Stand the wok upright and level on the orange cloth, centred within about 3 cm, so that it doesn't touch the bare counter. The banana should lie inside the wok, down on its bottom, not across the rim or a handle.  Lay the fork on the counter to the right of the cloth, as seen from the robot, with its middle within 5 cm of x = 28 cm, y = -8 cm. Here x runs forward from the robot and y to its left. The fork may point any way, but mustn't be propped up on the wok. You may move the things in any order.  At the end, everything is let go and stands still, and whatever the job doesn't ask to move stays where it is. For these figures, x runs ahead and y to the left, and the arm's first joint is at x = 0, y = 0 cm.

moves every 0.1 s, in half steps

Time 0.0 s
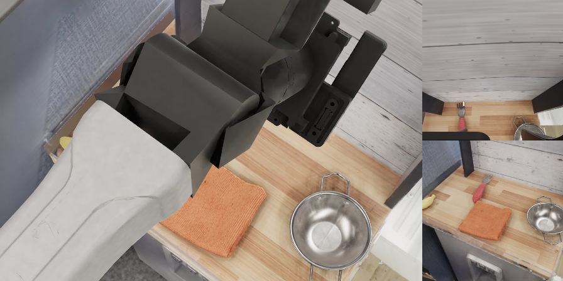C567 R522633323544567560579503439074

R500526486490498497488
R502554469479496497488
R502580455471494496500
R500580458471496498500
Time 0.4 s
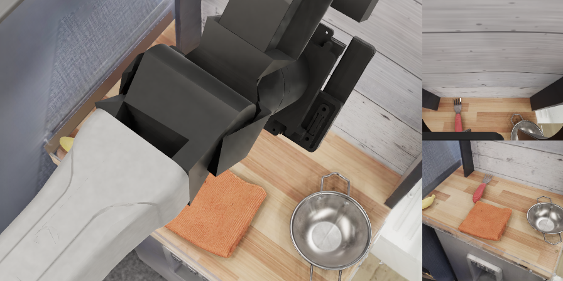C567 R522637320543569557581499441063

R502586453467496496486
R505588449465496495487
R504602439459494494500
R503584449467496494500
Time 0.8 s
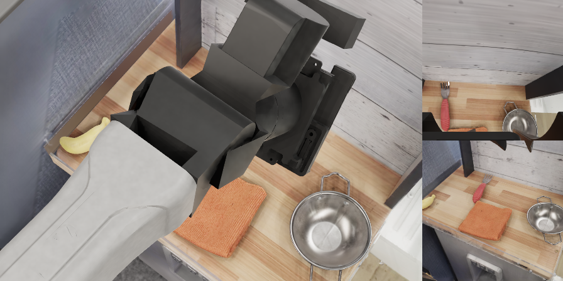C567 R522648315543576549582489444051

R505582447467494494487
R505584445465494495487
R502594437461494495500
R501580445465496497500
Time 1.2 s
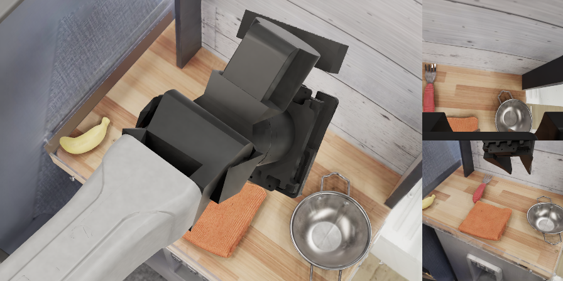C567 R523657309545580541583480448038

R501574449467496496487
R502568453469496498488
R500572454470496500500
R498568456472498500500
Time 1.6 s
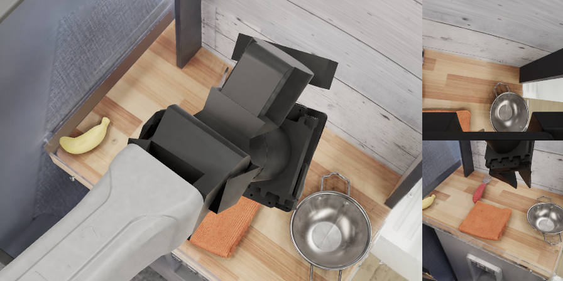C567 R524663306547581535583473452027

R497564460474498502500
R495558460476498503500
R493554465476498503500
R493552465478498503500
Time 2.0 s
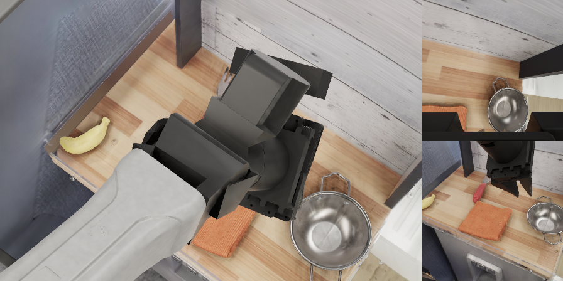C567 R524666303548582531583469454026

R493552467478498503500
R493554465478498505500
R492548469478498505500
R492542471480498505500
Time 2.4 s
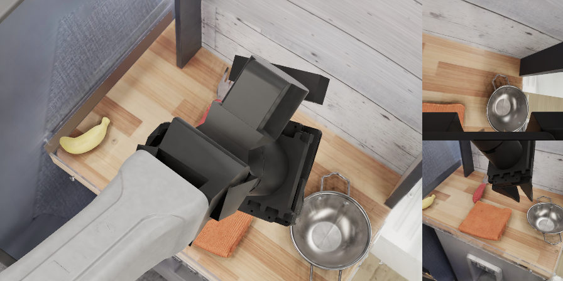C567 R524669302548583529583467455026

R492538473484500504500
R491536475485500506500
R489536475485500506500
R489536475485500506500
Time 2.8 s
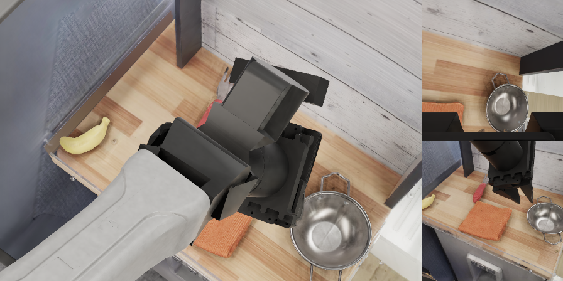C567 R524670301548584526583466456026

R491530477489500506500
R494518487492498503500
R497506494
R499502496
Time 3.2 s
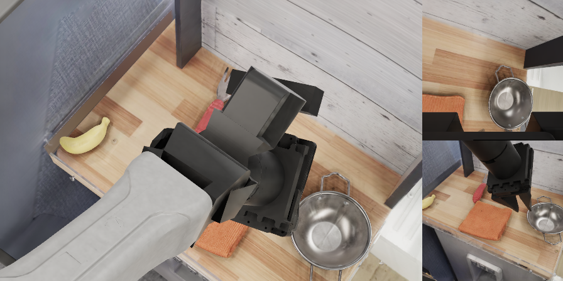C567 R523673299546585524584466458026

hold
hold
hold
R505522503
R511538509500498500500
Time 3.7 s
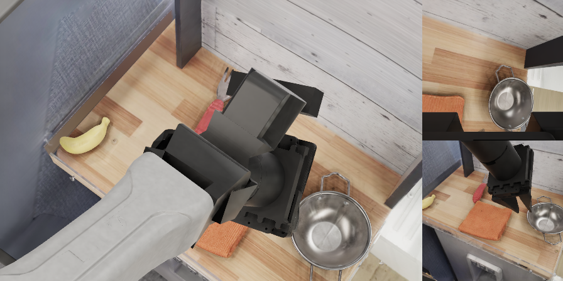C567 R524675299546585523584466458026

R509540509
R512532511
R514522516
R517520518
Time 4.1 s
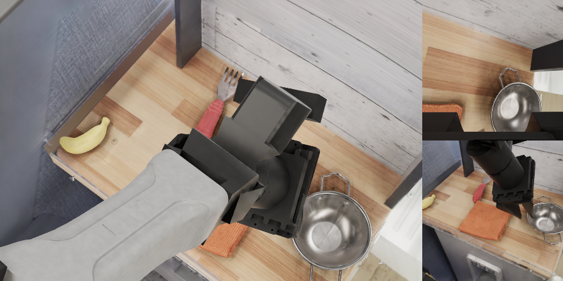C567 R526680301546586522584465459026

R510514513
R510512511
R508510511
R510512513
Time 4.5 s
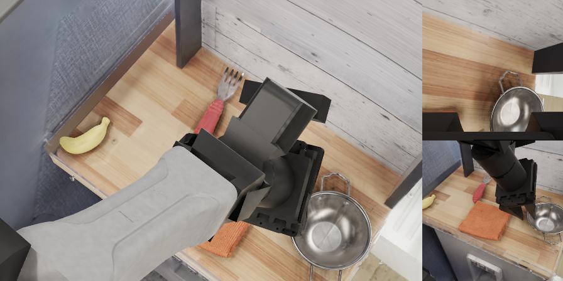C567 R527683301546586522584465459026

R508514513
R510514513
R506510511
R503506510
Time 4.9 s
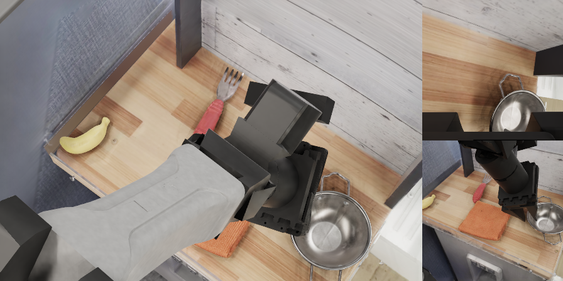C567 R529685302547586521584465459026

R501502510
R501500510
R499500510
R499500510
R499500508
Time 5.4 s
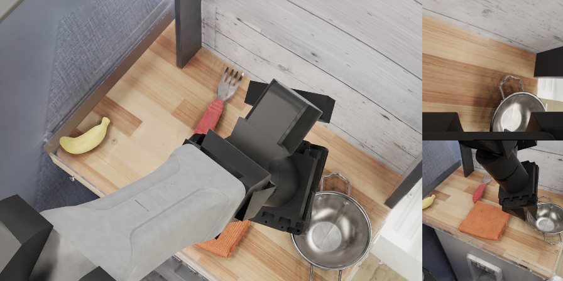C567 R529685303546586523584465459026

R499500506
hold
hold
hold
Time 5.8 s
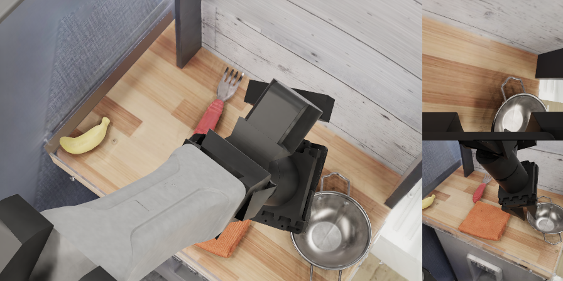C567 R529685303546586523585466459026

R502500500500500500473
R502500500500500500473
R502500500500500500488
hold
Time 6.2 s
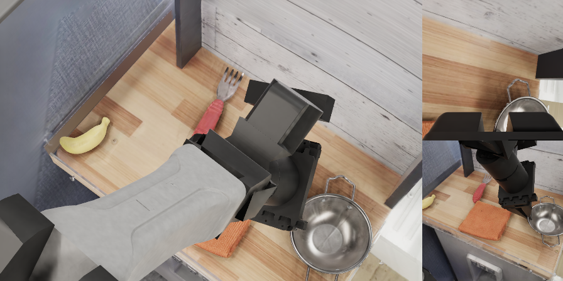C567 R529685303546586524585466459003

hold
hold
R508456511505500495497
R515412522511500490497
R492400531511506490497
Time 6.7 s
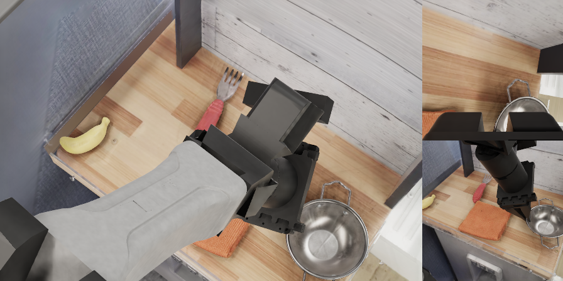C567 R527682302543588521586467460003

R476392546516512488497
R471420538515512490497
R456454532509522493497
R446474530505528493497
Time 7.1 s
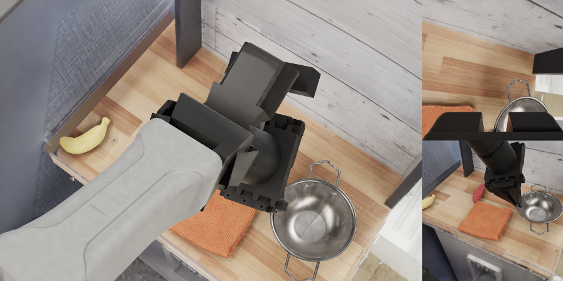C567 R520675305544588520584467457003

R432484534505534493497
R456484530507530491497
R456482532509536491497
R449478539509538489497
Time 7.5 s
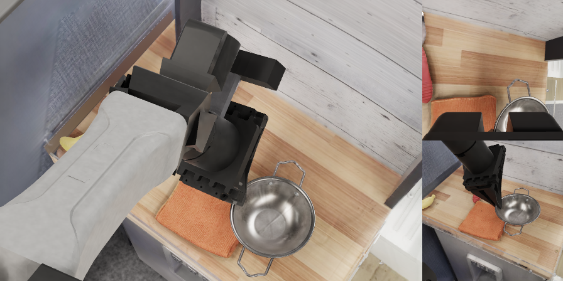C567 R509676307546588511579465449003

R438476549513538488497
R460478544514532488497
R471490536517528490497
R476500532515522490497
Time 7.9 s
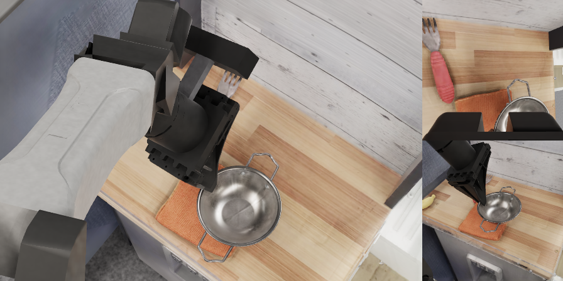C567 R501676311549587506571464439003

R472504530511516490497
R474504528509514493497
R479500525507512493497
R487492522509510493497
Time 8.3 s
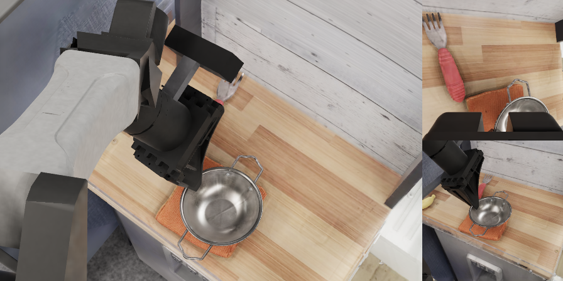C567 R497680313550587503567464435003

R495492523509506493497
R499494520509504493497
R499500520507502493497
R498504518505500493497
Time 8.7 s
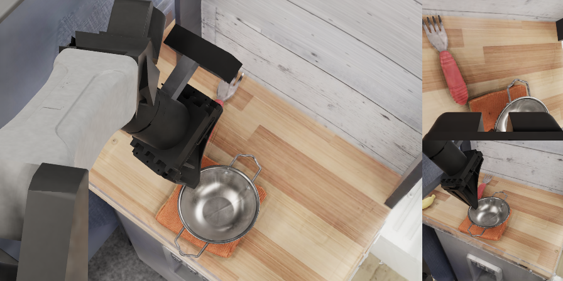C567 R497681314550586504566465433003

R498508512503500494497
R497504508503500494497
R499500504503500494497
hold
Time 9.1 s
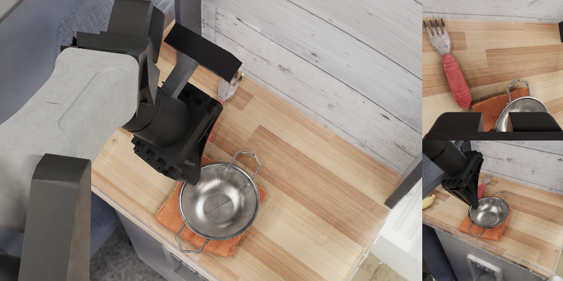C567 R497682315551586505565465433003

hold
R496496501
R496496501
R498496500
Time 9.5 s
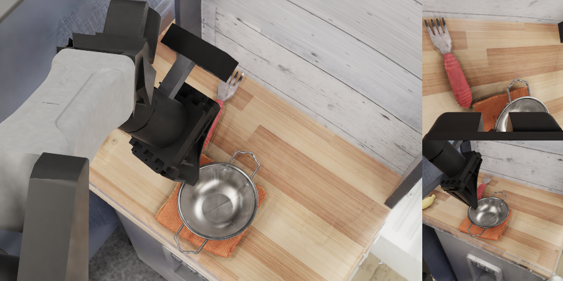C567 R496682315552585505565464433003

hold
hold
hold
hold
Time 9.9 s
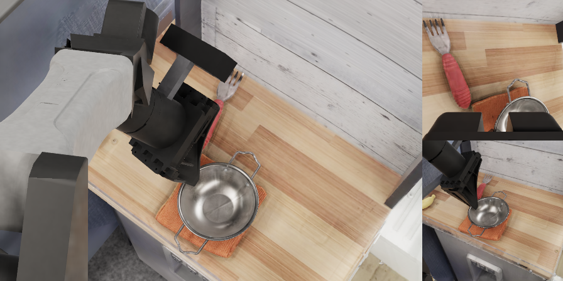C567 R497682315553585505564464433003

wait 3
R498498502500500502514
R498498502500500502514
R498498502500500502513
hold
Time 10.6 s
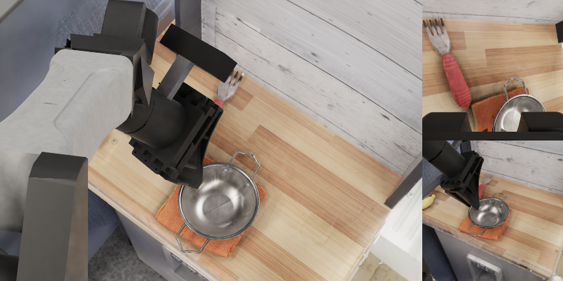C567 R497682315553585505564464433017

hold
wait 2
R494468515508500501500
R490438530516500500500
R484424532518500502500
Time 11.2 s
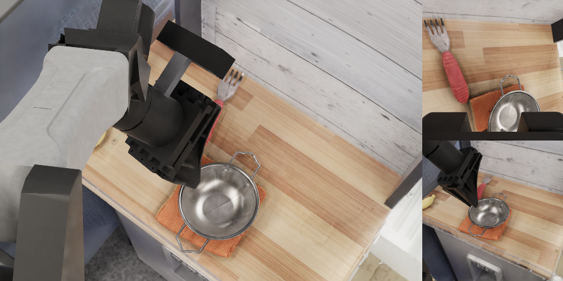C567 R496677315553585506565464433017

R482428531519502504500
R466450519512506514500
R452466515510510527500
R435488523513514537500
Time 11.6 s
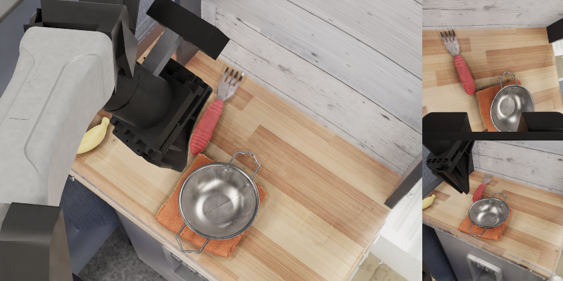C567 R491669316547588507565471430017

R425506528516516542500
R411516530516518544500
R403520529514518546500
R425514524511514535500
